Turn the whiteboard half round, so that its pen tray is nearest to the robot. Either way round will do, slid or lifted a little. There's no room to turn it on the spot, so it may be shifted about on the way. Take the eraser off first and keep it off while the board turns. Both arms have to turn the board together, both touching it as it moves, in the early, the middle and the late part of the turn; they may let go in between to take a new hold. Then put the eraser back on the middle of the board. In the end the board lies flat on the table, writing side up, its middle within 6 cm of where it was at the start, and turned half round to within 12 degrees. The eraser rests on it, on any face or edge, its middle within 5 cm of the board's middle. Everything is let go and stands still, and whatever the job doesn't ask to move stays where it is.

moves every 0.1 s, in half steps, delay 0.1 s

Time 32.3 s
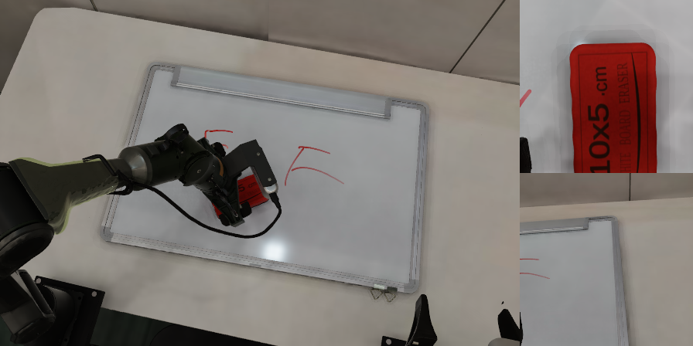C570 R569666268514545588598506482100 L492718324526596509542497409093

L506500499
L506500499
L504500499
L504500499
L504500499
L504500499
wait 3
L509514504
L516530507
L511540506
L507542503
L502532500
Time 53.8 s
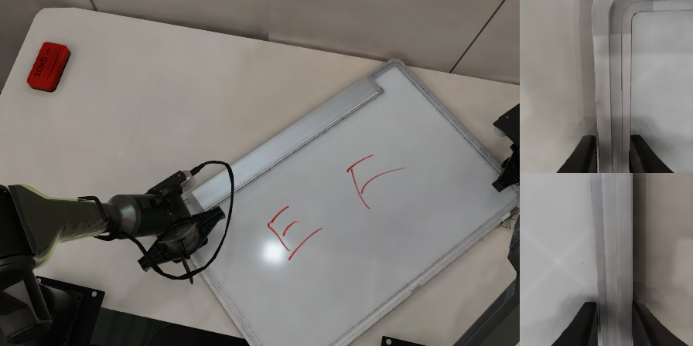C570 R624730332500600497583502556018 L469729299500600500580500560018

R507510503
R507510503502498500490
R507510503
R507482503502498498539 L505476505500504500540
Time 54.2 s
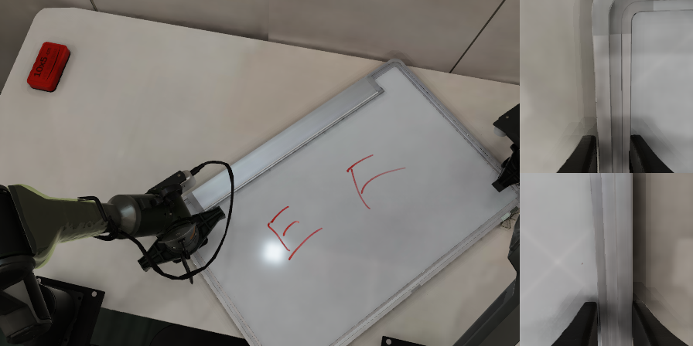C570 R624730332500600497583502556018 L469729299500600500580500560018

R506456501502498498539 L507450507500506500540
R476446472500522500527 L525440532500530498540
R445444442500546500507 L542438553500554500540
R417456415498570502500 L553452569500572500526
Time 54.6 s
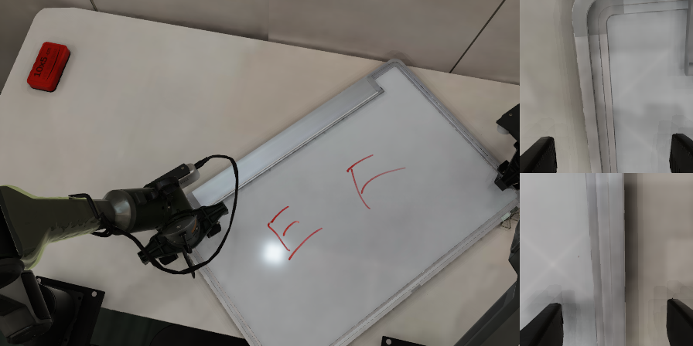C570 R623727331500600498584501554055 L471723302502600500585499553072

R408472409500582500500 L555466570498580502509
R401484406500584500500 L553482571499582504500
R403488404500586498500 L553490571499584504500
R403488404500586498500 L556494572498584502500
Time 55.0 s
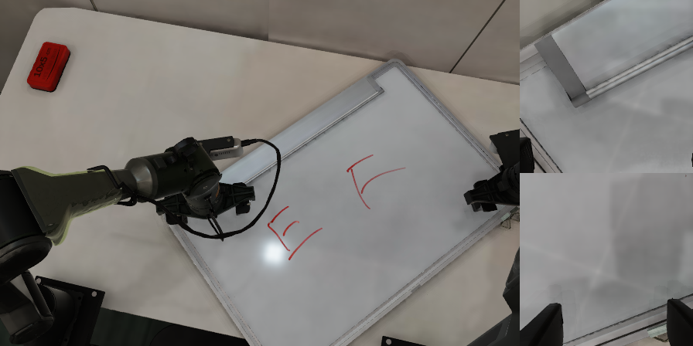C570 R608723316498600497599502513056 L481719315503600500599498512089

R404488403500586498500 L556496572498584502500
R404490401500586498500 L556498572498582502500
R404492401500586498500 L555500570496582503500
R406496401500584498500 L553506569496580503500
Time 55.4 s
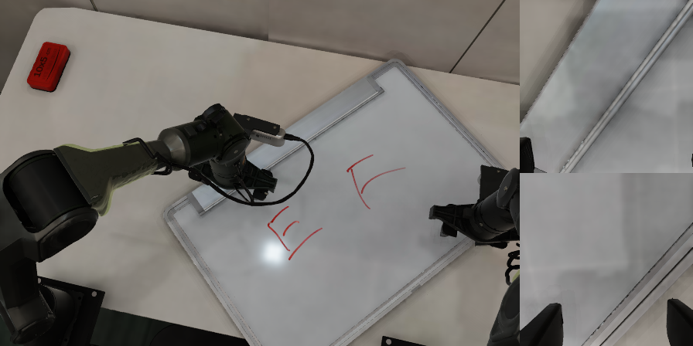C570 R591722300498600497594501466056 L491719328502600499594498465089

R410500402500582498500 L553510567496578503500
R423508414498572498500 L546518556498568502500
R434512426498562498500 L540524547498558502500
R457522448500544498500 L524532528496538501500
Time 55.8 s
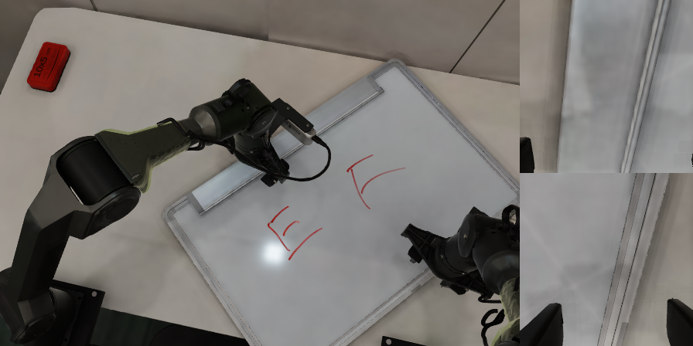C570 R577723286498600497571500430056 L501723340501600498571498429089

R472532461500532498500 L513540514496522501500
R487534478499518496500 L505536505498510500500
R495534487497508496500 L507530503
R498530488 L509526502
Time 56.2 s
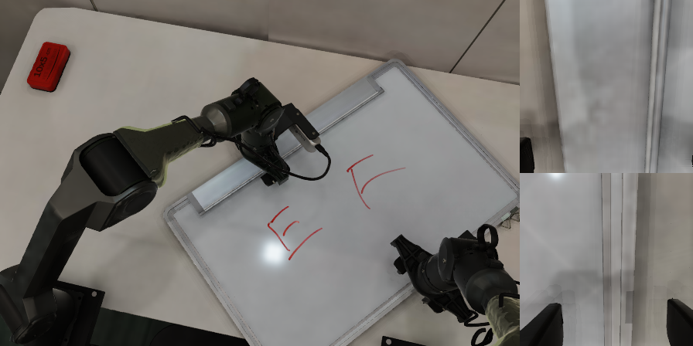C570 R572727282499600499559500419056 L502729342499600497560498420089

R499526486 L506532501
R499514484 L502524498
R499504484 L501518496
R499500484 L499518496
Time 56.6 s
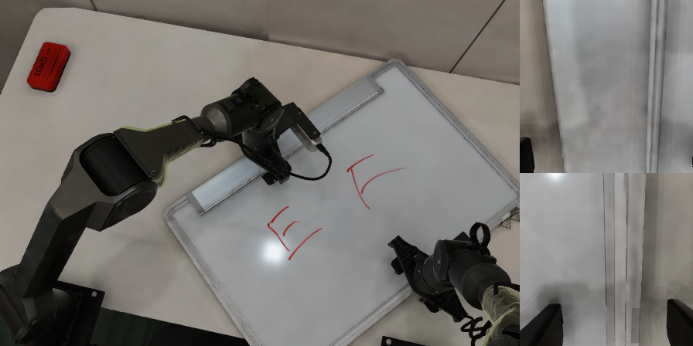C570 R572730282499600499558500419056 L503729343501600498560498420089

R499500484 L499520496
R499500484 L499520496
R499500484 L499520496
R499502484 L499520496
R499500484 L499520496
R499500484 L499518496
R499502484 L499518496
R499502484 L499516496
R499500484 L499516496
R499500484 L499516496
R499502484 L499518496
R499502484 L499518496
R499500484 L499516496
R499500484 L499518496
R499500484496502499460 L499518496496498503460
R499500484496502499460 L499516496496498503460
R498502482494502499471 L496516499499498504471
